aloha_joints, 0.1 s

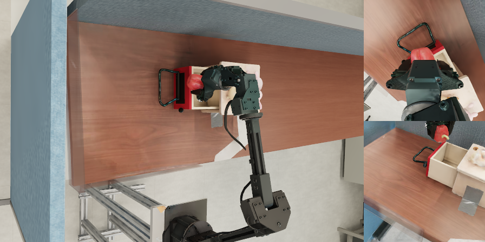R joints 2 27 -19 0 79 -58, 414 18 137, 1 -2 -100, 86 -51 2, 48. Camera 356 493 762, -5 -55 -83, 1 -83 55
[0.042, 0.478, -0.329, 0.007, 1.376, -1.004, 0.91]

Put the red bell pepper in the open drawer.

[-0.052, 0.463, -0.297, 0.009, 1.365, -1.125, 0.12]
